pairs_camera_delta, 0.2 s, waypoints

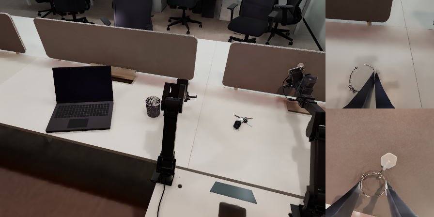R 797 -195 1311, 27 -64 72, 82 -24 -52, 52. L 120 -71 1370, 13 -2 99, 99 10 -12, 1. Camera 939, 0 -73 -68

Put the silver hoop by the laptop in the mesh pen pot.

R: position x=+0 y=+3 z=+3 rotation rx=-0.5 ry=+0.1 rz=-0.1 grip=-8 | L: grip=-1
